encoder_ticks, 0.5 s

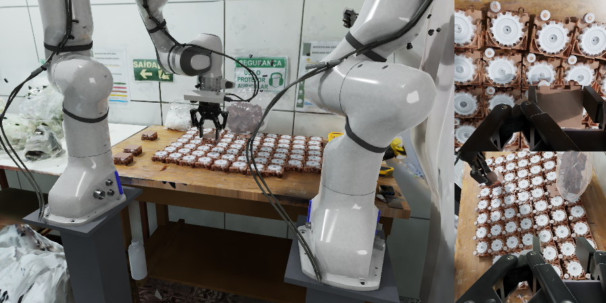R joints -44 22 41 -95 29 99 87, 603 -253 331, -13 70 -70, 97 -8 -25, 45. L joints -31 -1 2 -151 3 150 -37, 373 129 100, 0 3 -100, -7 100 3, 56. Camera -654 -278 450, 89 29 -35, 31 -95 0
1553,2302,2511,964,2384,3173,3039,45,1699,2042,2071,326,2085,3755,1631,56

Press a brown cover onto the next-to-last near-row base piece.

1553,2302,2511,964,2384,3173,3039,45,1833,1969,2217,264,2092,3757,1904,17
